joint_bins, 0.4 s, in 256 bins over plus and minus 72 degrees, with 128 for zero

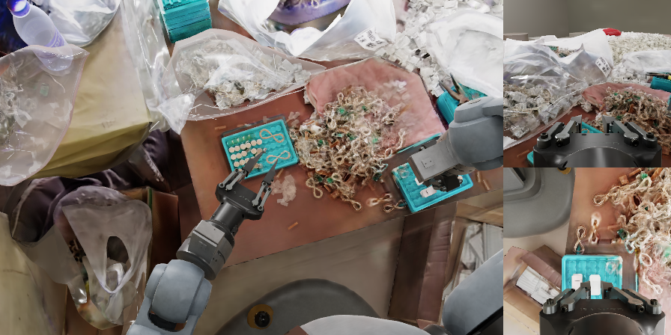R joints -75 -23 -10 126 28 -22 -21, 184 -410 46, 0 0 -100, 99 -17 0, 15. L joints 51 -62 22 -108 -20 20 11, 369 -174 105, 39 -85 -34, -91 -42 0, 29. Camera 168 -2 1117, 20 -13 -97, -56 -83 0

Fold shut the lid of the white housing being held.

127 129 129 127 127 128 128 27 128 128 128 128 128 128 128 74
